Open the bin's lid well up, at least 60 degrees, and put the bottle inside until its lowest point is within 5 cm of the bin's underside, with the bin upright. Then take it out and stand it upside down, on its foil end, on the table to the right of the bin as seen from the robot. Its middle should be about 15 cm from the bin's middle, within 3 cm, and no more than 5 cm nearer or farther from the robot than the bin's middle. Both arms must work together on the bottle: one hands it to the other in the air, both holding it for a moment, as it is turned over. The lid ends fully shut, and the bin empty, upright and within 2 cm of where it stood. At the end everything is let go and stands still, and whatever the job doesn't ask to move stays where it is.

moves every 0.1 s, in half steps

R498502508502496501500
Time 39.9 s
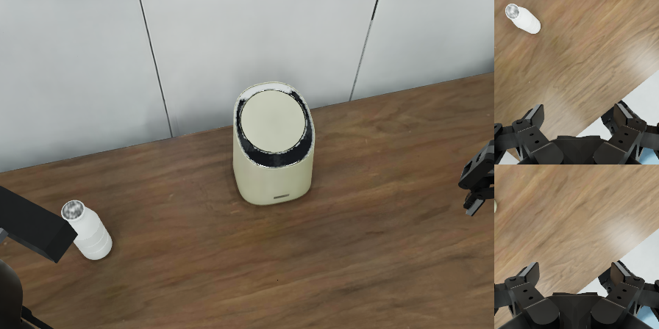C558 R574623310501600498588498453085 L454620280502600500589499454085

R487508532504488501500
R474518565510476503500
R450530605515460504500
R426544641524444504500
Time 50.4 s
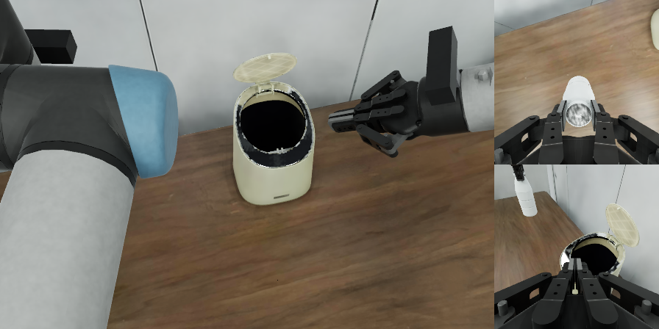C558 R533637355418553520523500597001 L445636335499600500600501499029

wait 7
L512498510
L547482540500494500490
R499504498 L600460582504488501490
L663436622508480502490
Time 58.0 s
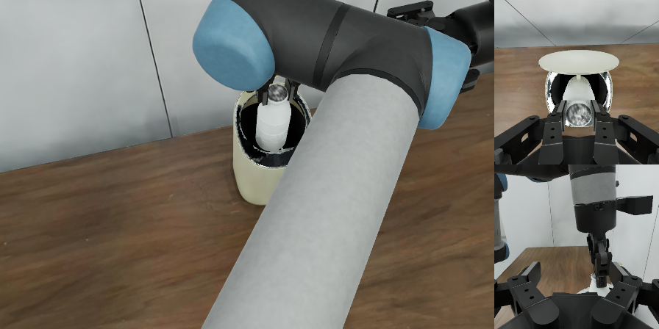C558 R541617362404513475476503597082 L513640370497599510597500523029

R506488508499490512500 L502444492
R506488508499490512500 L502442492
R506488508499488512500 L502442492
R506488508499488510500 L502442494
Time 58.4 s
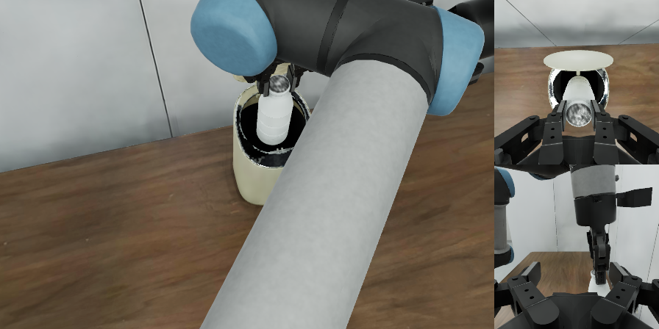C558 R542615363405508471472502596082 L514635369497599510597500523029

R508488508497488510500 L502442494
R508488508497488510500 L500442494
R508488508497488510500 L500442492
R506490508499488510500 L500444492501498496490
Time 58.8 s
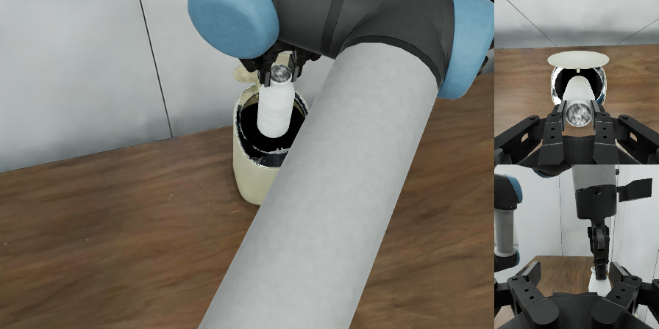C558 R543613364406504467467501594082 L514629369497599510597500523029

R506490508499488510500 L503446490502498492490
R505492505500490508500 L504454487505498481490
R505494505498492508500 L507460483509498469490
R503498503498496506500 L507466481512496456490
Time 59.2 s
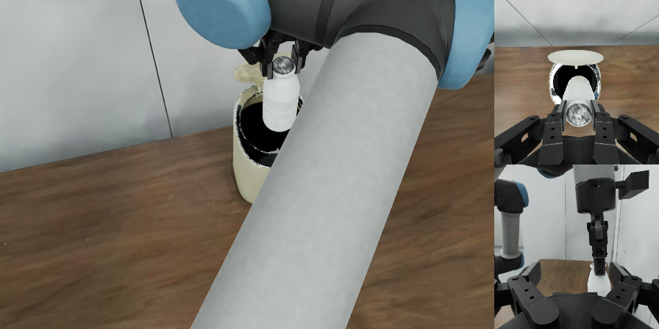C558 R543611364407501463463500593082 L515624367504599511597494524029

R503502503 L506472477513496445490
R501504502 L507476475515496440490
R501504502 L507478473516496436490
R501504502 L507480473517496432490
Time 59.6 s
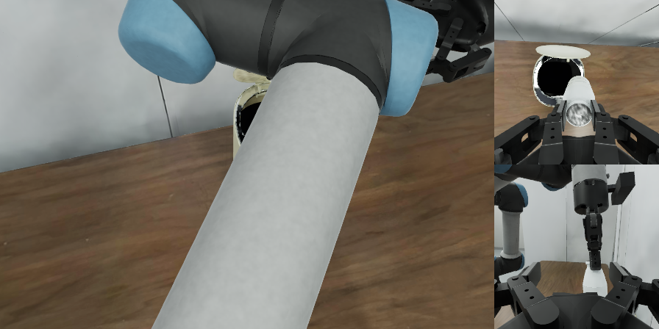C558 R544611365407500463463500593082 L516621365526595517592470525029

L508480471517496432490
L508480471517496432490
L506480471517496432490
L504482476514496448490
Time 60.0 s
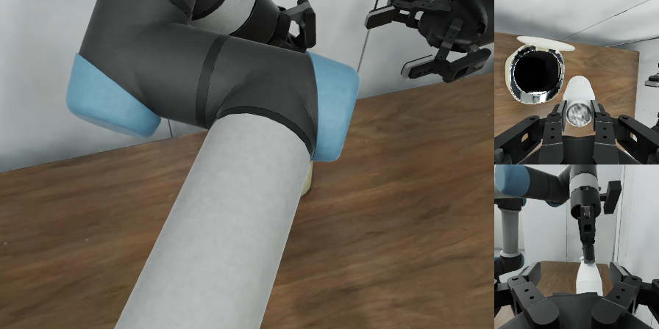C558 R544612365407499462462500593082 L518620362551583523580444523029

L502484478514496450490
L502484478513498454490
L501486480510498457490
L501486480510498457490
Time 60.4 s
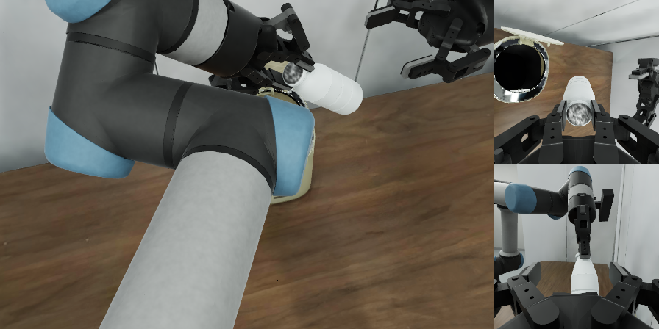C558 R544612365407499462462500593082 L518618360566570528567429521029

L501486480509498459490
L501486482509498461490
L501488482509498467490
L500490484509498467490
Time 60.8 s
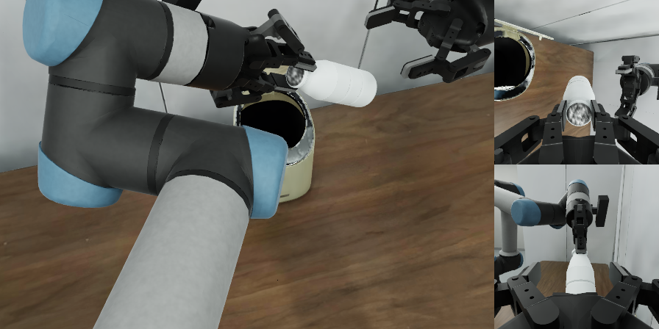C558 R544612365407500462462500593082 L519616358576557531554418519029

L500494485509498469490
L499494487509498469490
L499496489506498471490
L499498489505498474490
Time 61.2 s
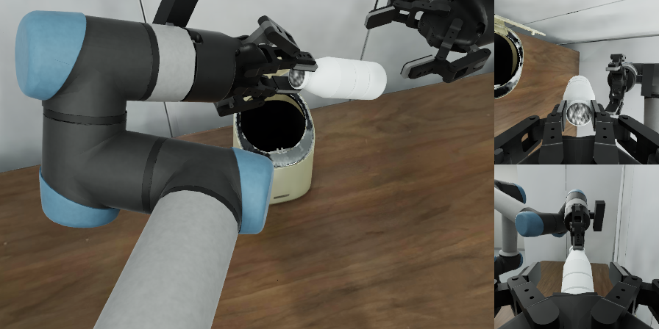C558 R544612365407500462462500593082 L519615357582546534543411516029

L498496491507498473490
L498496491508500471490
L498494493511500468490
L498496493509500474490
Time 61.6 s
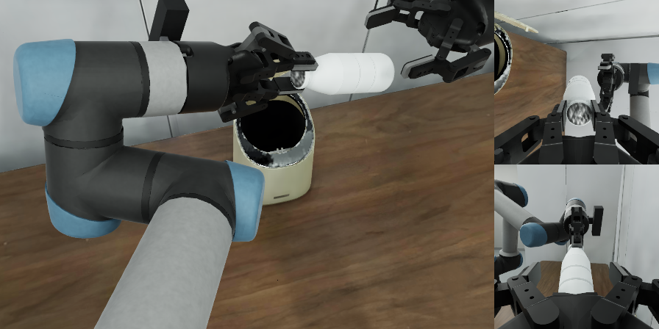C558 R544612365407500462462500593082 L520614357587535536533406513029

L497496495510500470490
L497496495511500468490
L497496497513500466490
L497494497514500464490
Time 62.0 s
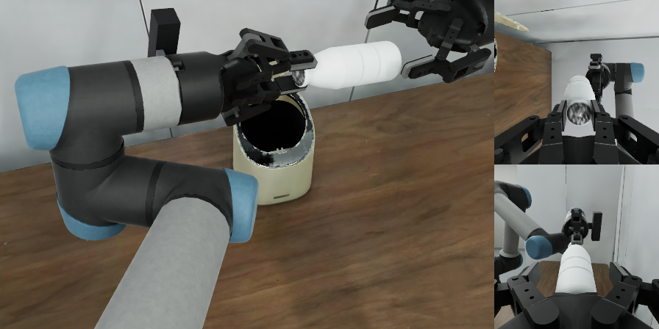C558 R544612365407500462462500593082 L520613357590522537520402508029

L495494495515500463490
L495494496513500466490
L495494496512500472490
L495494496511500476490
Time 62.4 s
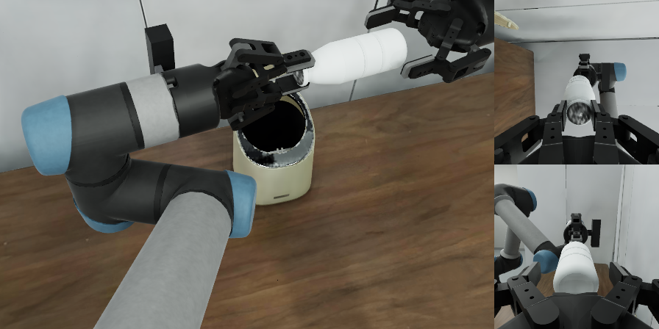C558 R544612365407500462462500593082 L520613356592507538506400503029

L497496497507500483490
L497498497505500489490
L497498497504500493490
hold
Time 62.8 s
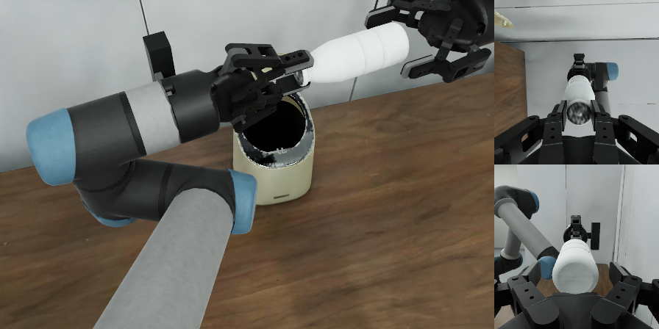C558 R544612365407500462462500593082 L520612356592501538501400500029

hold
hold
hold
hold
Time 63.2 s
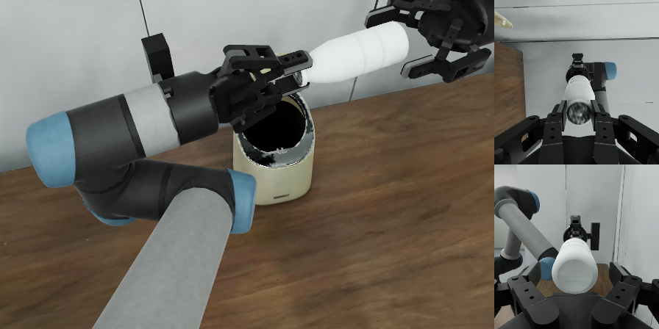C558 R544612365407500462462500593082 L519612356592499538500400500029

hold
hold
hold
R500500500500500500460
R502500501500500500460
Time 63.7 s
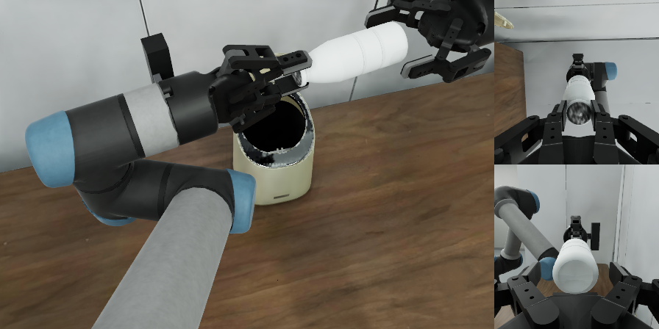C558 R544612365407500462462500593082 L519612356592500538500400500029

R502500501500500500460
hold
R502500501500500500460
R500500500500500500460
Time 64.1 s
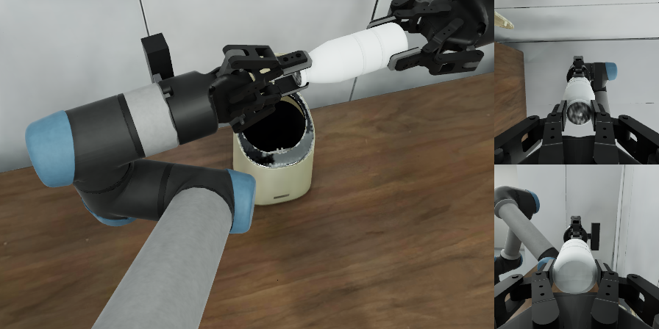C558 R544612365407500463463500593046 L519612356592500538500400500029

R500500500500498500460
R500500500500498500460
R500500500500498500460
hold
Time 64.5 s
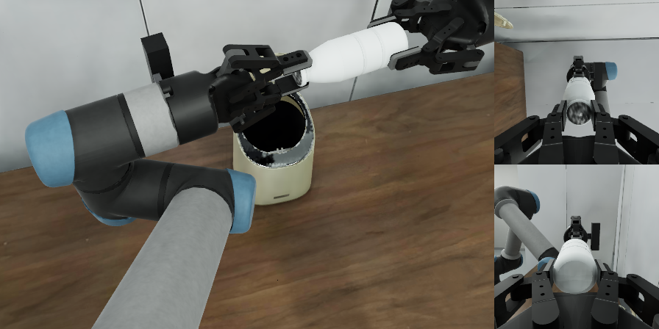C558 R544611365407500462462500593046 L519612356592500538500400500029

hold
hold
hold
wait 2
L500500500500500500525
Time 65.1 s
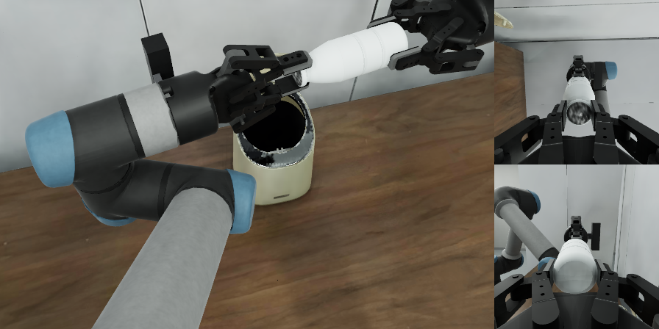C558 R544612365408500462462500592046 L519612356592500538500400500029

L500500500500500500525
L498500499500500500525
L496500499500500500525
R503500503 L494500498500500500521
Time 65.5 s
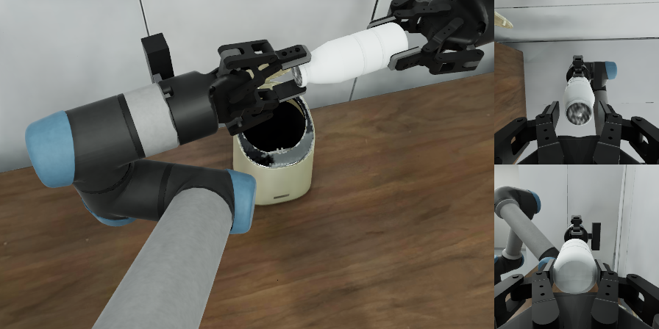C558 R544612365408500462462500592046 L519612356592500538500400500052

R505500504 L490500497500500500505
R514500508 L487502496499502502500
R522500510 L481502495
R532498513 L479504500503502511500
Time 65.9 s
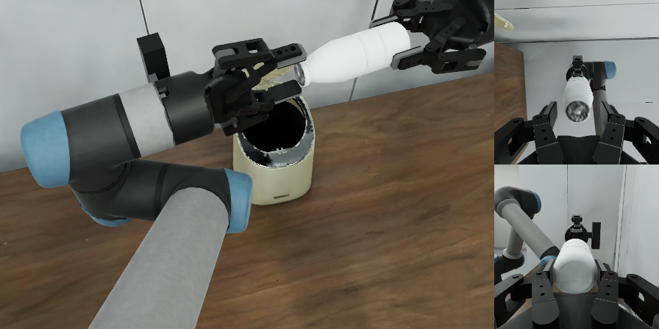C558 R545612365408500461461500592046 L518612356592500538500400499054

R539498517 L479506507507502519500
R543498518 L481510517514504531460
R545500519501502498490 L484514527520504539460
R539506517498506491490 L487516534524506548460
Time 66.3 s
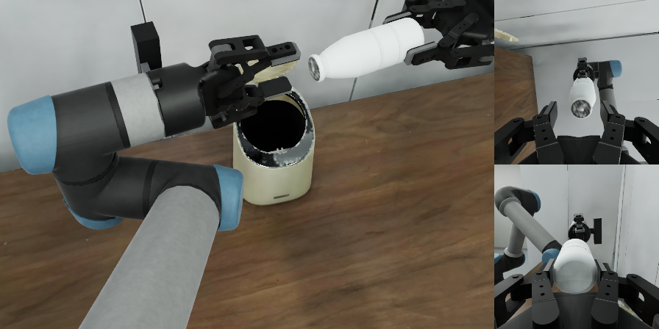C558 R550612367408500461461500592046 L516613358592508538511401494047

R535512516498510483490 L487518538527508551490
R527524514498516470490 L489516540530508556460
R520532510497520460490 L488516542530508556475
R512538508497524451490 L488516544532508557486
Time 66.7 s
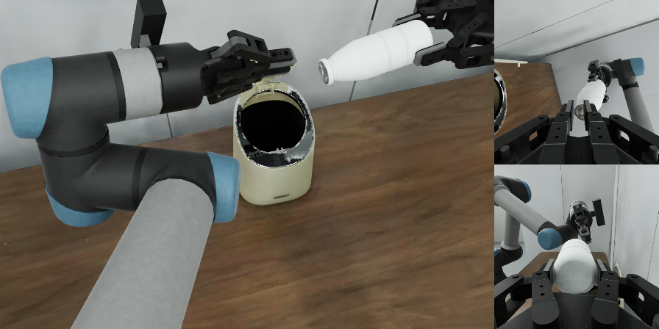C558 R553615369407509466466505594046 L514615363590524537532407482008

R509542505494528446490 L488516544532508559486
R507544504495530443490 L490516543530508558500
R505544504495530443490 L490514543530508558500
R505544504496530441490 L490514543530508558500
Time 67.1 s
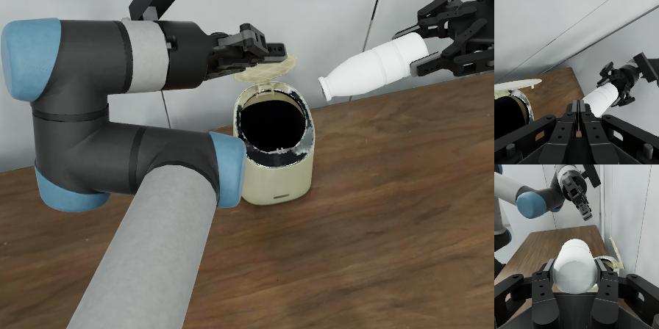C558 R554621369408530475478514597046 L513617368583540539553420470001

R505544504496530441490 L490514545530508558500
R503544505496532441490 L492512545532508559499
R500542506496532441490 L492512545532508557499
R495542509496532441490 L492512545532508557499
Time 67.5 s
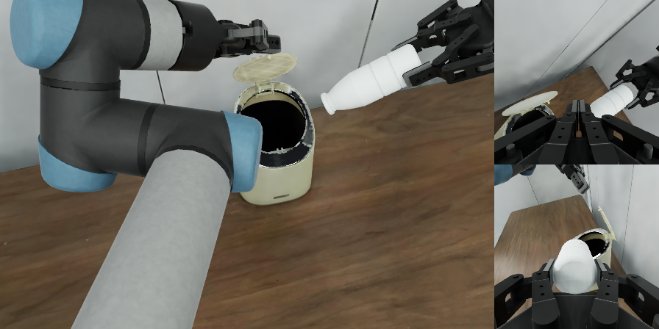C558 R555627370416552485494520598046 L511619373572554543569440460001

R493542510496530441490 L492512545530508556499
R491542510496530441490 L492512545530508558499
R491542510496530441490 L492512545530508558499
R491542510496530441490 L491510547530508558499
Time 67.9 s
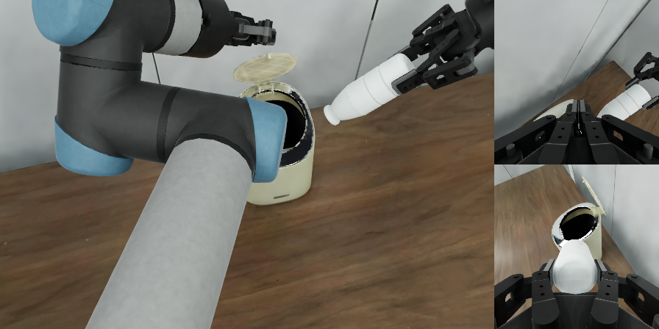C558 R554633372430571492511522597046 L510621379560564549579463451001

R490540512496530441490 L491510547530508558499
R490540512496530441490 L492512543529508554499
R490540512496530441490 L493516542525506551499
R491540510498530441490 L495524534520506539499
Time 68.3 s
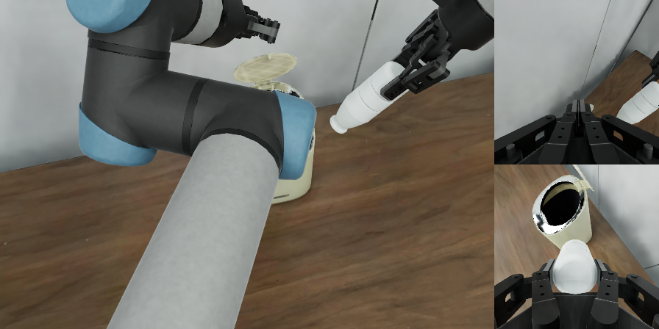C558 R554639373450586497528519594046 L508622384546569556583488446001

R491540510498530441490 L496532528515504529499
R491540510498528441490 L499540520509504519499
R491540510496528441490 L502548515505502512499
R493542510495528443490 L502550507502502507499
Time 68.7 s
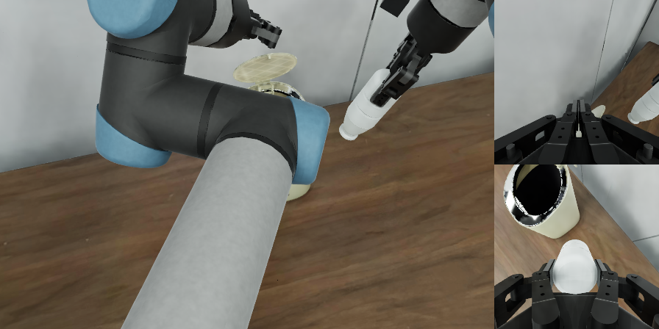C558 R553644375473596500543512590046 L508625387540570559584499445001

R493542510495528445490 L504552501
R493542510497524451490 L507546491
R492542508499520460490 L509540482
R492542506499514473490 L512534472
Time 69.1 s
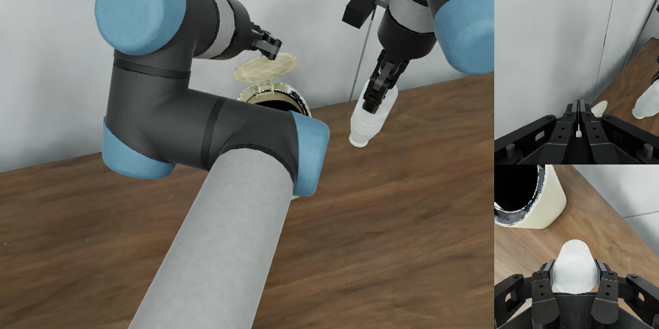C558 R552650376493600500553504585046 L508629386539570559583500445001

R493544504500508484490 L514528464
R493544502500504492490 L514522458
R494548500 L514520456
R494548498 L515522454
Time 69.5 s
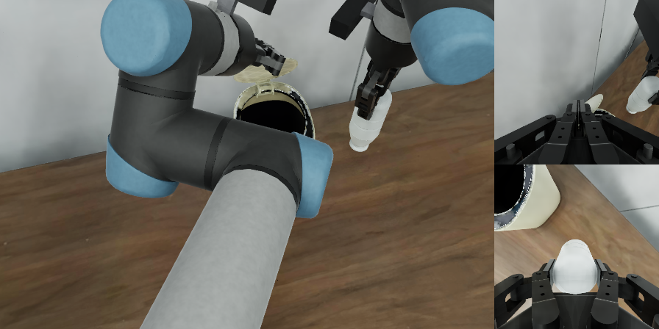C558 R552655376499600500555501583046 L509632382539570559583500445001

R495550496 L515524454
R495546496 L514526456
R495542496 L514528456
R495534496 L514530458
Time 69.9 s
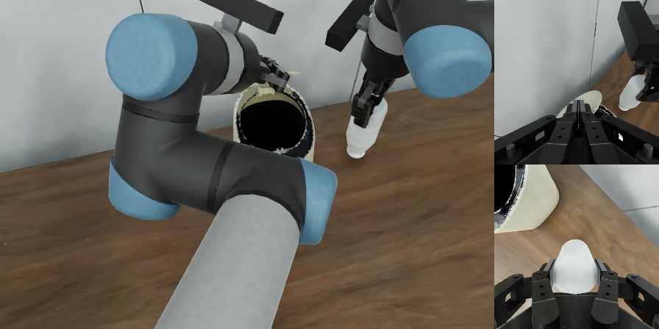C558 R551660376499600500555501583046 L510634377539570559583500445001

R497526497 L513532460
R497518497 L511534460
R497514497 L511536461
R497512497 L510538463
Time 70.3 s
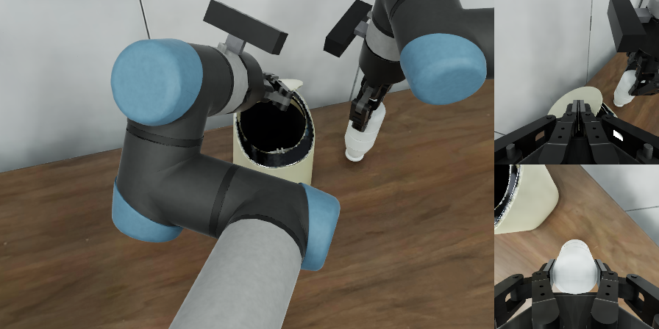C558 R551662376499600500555501583046 L511637372539570559583500445001

R497510497 L512540466
R497510497 L511542468
R499508498 L510542470
R499508498 L509536475
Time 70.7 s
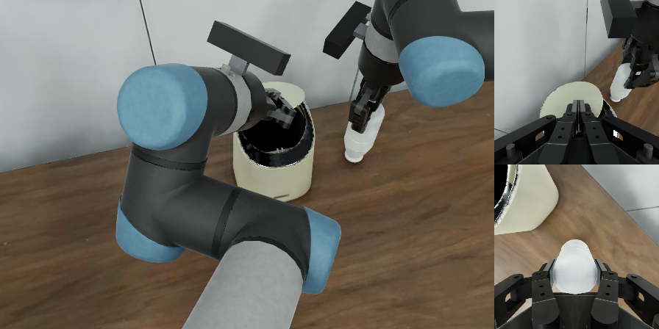C558 R551663376499600500555501583046 L512642369539570559583500445001

R499506496 L508534479
R499506496 L507532481
R499506496 L507532483
R499506498 L506532485
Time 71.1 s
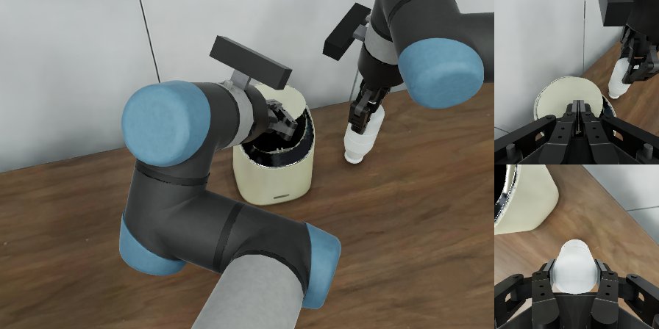C558 R551664376499600500555501583046 L513645367539570559583500445001

R499506498 L506530487
R499504498 L505530489
R498504499 L505530491
L504528493
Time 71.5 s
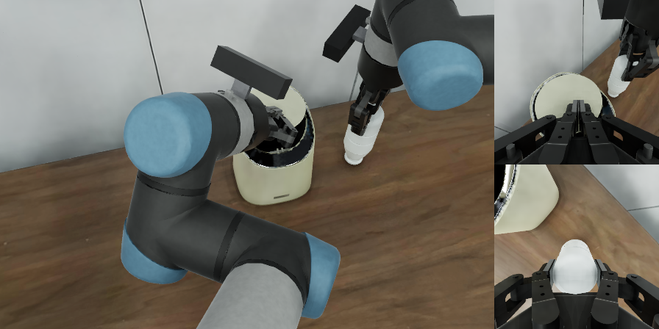C558 R551665376499600500555501583046 L513647365539570560583501445001

L504526493
L505526495
R498502499 L505526495
L505526495
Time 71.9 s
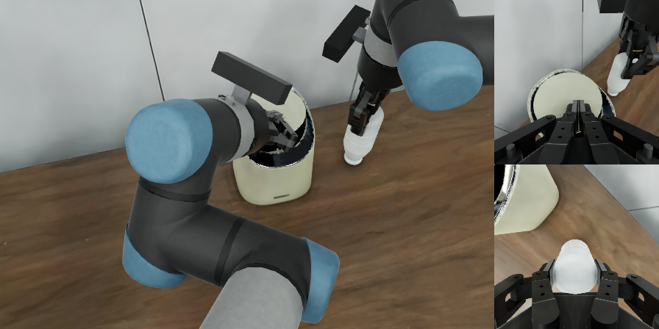C558 R551665376499600500555501583046 L513649365539570560583501445001

L504526495
L504524495
R500502500 L503522497
L503522497
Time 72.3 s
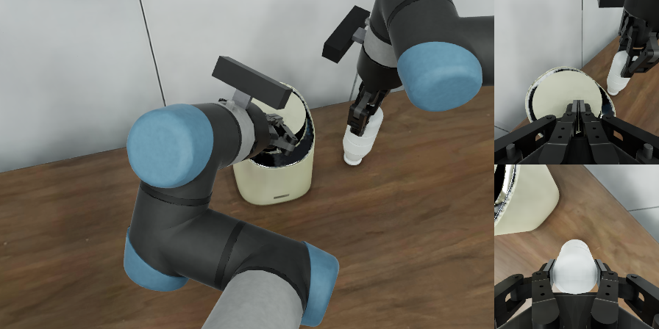C558 R551665376499600500555501583046 L513650364539570560583501445001

L503520497
L503520497
L503520497
L503520497
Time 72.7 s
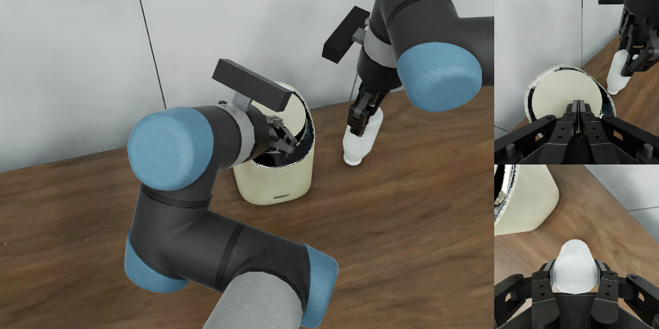C558 R551665376499600500555501583046 L513651364539570560583501445001

L505520497
L505520497
R500502500 L505520497
L503520497
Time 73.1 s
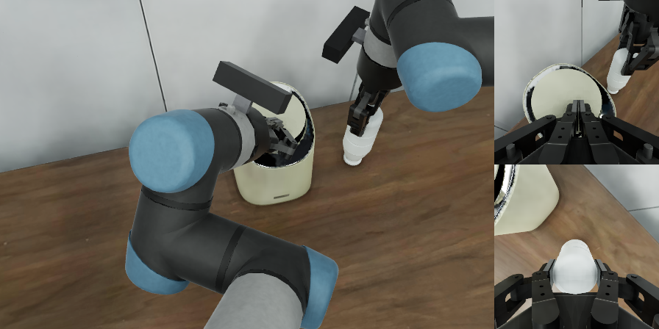C558 R551665376499600500555501583046 L513652364539570560583501445001

L502520499
L502518499
L502518499
L502516499
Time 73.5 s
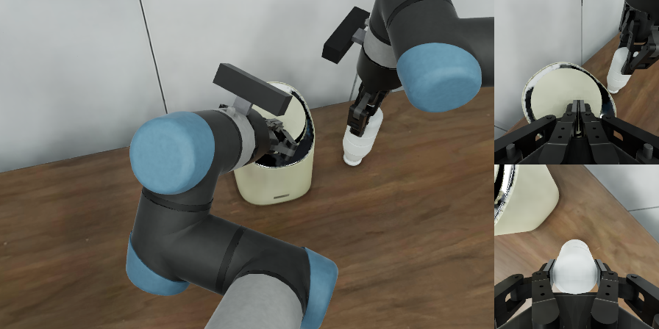C558 R551665376499600500555501583046 L513653364539570560583501445001

L502516499
L502514499
L502514499
L502512499
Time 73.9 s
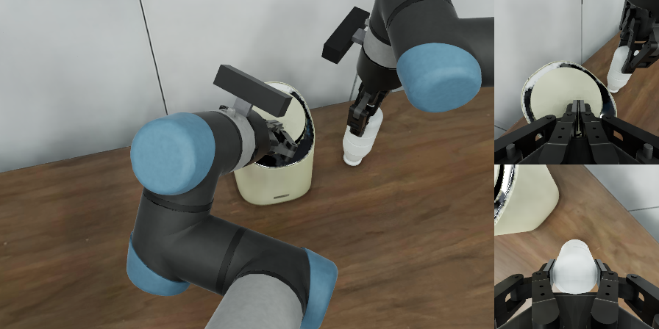C558 R551665376499600500555501583046 L513654364539570559583500445001

L502510499
L502506499
hold
hold
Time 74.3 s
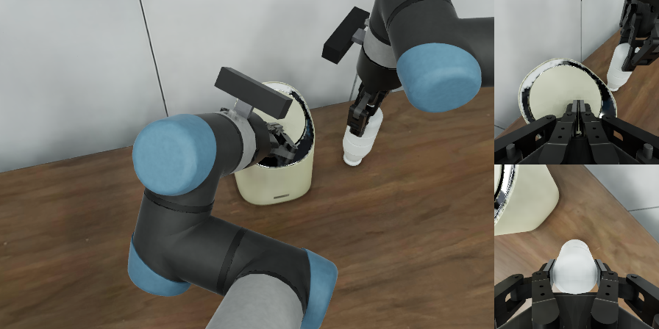C558 R551665376499600500555501583046 L514655364539571559583500445001

hold
hold
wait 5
R500500500500500500528 L500500500
R500502500500500500528 L500502500
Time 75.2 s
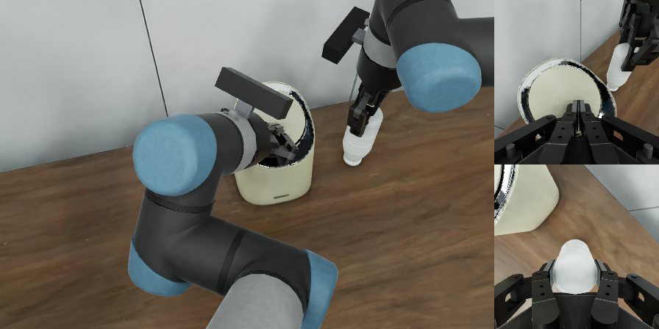C558 R551665376499600500555501583046 L514655364539571559583500444001

R500502500500500500528 L500506500
R500502500500500500528 L500512500
R500502500500500500525 L500514500
R500500500500500500509 L500518500
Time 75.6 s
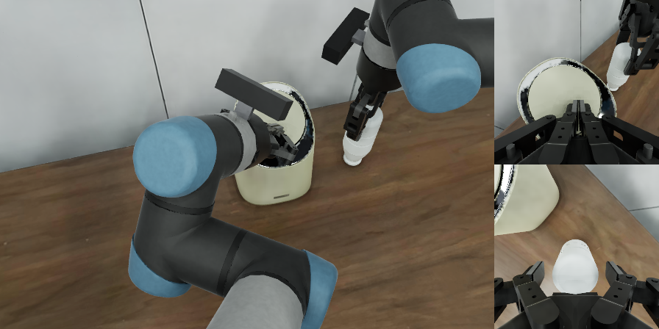C558 R551666376499600500555501583074 L514656364539571559583500444001

L500514500
L500512500
R500494500 L500510500
R500490500 L500508500
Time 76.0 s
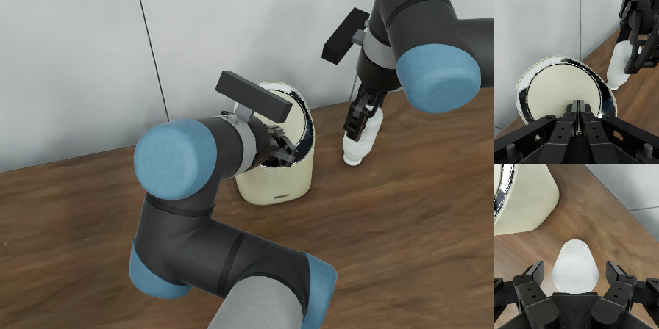C558 R551666376499600500555501583074 L514656364539571559583500444001

R500478500 L500506500
R500468500 L500506500
R499456502 L500502500
R499450502 L498500499
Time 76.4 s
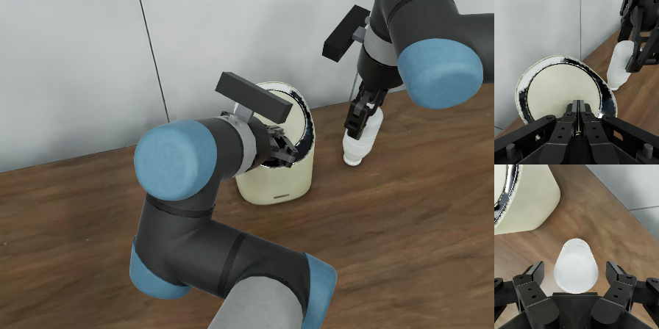C558 R551664376499600499555502583074 L514657364539570559583500444001

R499456502
R499452502502500499511 L497492497
R501450502502500499511 L493482496
R501446502502500499511 L491470493498500499540
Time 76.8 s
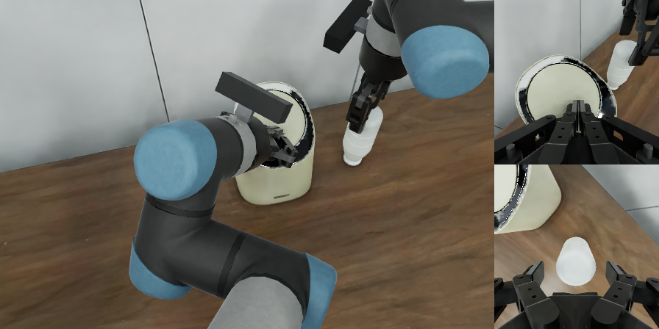C558 R551660376499600499555501583079 L514657364539571559583500444001

R501442502502500501511 L490460493500500500540
R499442502 L488452492500500500540
R499442502 L488446492502500501540
R500452500 L489452495502500499540
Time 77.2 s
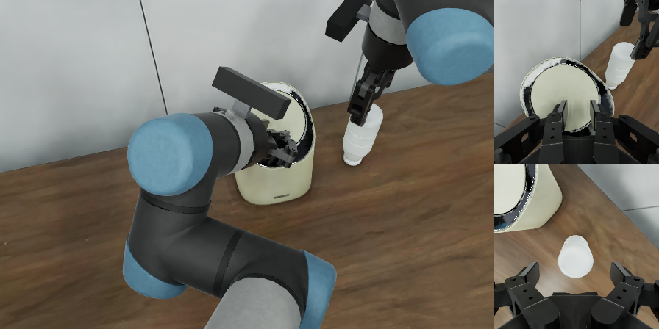C558 R551654376499600499555501583085 L513653362539571558583500444035

R500462500 L490458497502500499540
R500472500 L492466500502498499540
R500478500 L494472500502498499540
R499480502 L494474500502498499534
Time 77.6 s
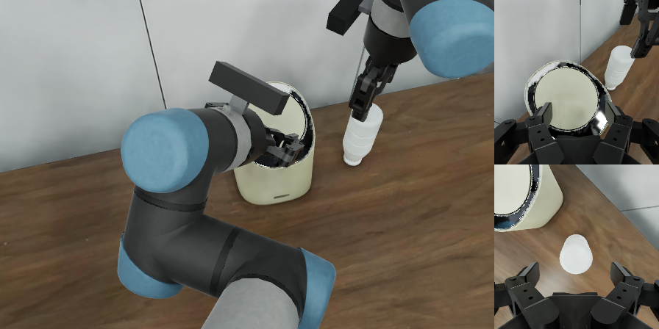C558 R551652376499600499555501583085 L512650362539571558583500444072

R501484502 L493476502502500499520
R501488502 L495476503502500501506
R502492501 L495476503
R502494501 L495476503
